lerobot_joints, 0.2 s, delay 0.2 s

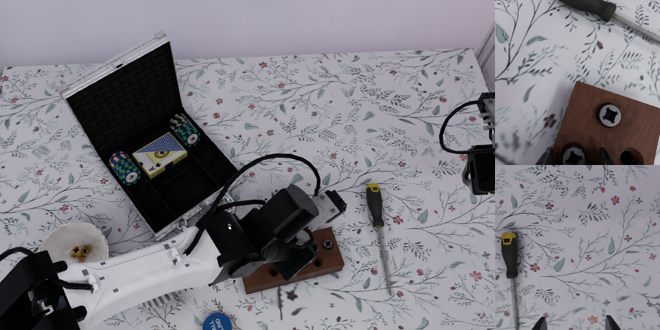R joints 3 89 77 -59 0 3, 344 -378 175, 33 0 -94, 1 -100 0, 44. L joints -60 133 103 -23 0 0, 294 -108 52, 30 -51 -80, -86 -51 0, 32. Camera 17 -18 811, 50 1 -87, -3 -100 -2
{"right_j1.pos": 3.5, "right_j2.pos": 88.7, "right_j3.pos": 77.1, "right_j4.pos": -59.4, "right_j5.pos": 0.3, "right_j6.pos": 2.8, "right_grip.pos": 47, "left_j1.pos": -60.2, "left_j2.pos": 133.5, "left_j3.pos": 103.0, "left_j4.pos": -23.3, "left_j5.pos": -0.2, "left_j6.pos": -0.4, "left_grip.pos": 34}

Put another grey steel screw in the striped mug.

{"right_j1.pos": 3.5, "right_j2.pos": 88.7, "right_j3.pos": 77.1, "right_j4.pos": -59.4, "right_j5.pos": 0.3, "right_j6.pos": 2.8, "right_grip.pos": 47, "left_j1.pos": -60.3, "left_j2.pos": 133.6, "left_j3.pos": 103.2, "left_j4.pos": -23.3, "left_j5.pos": -0.2, "left_j6.pos": -0.4, "left_grip.pos": 30}
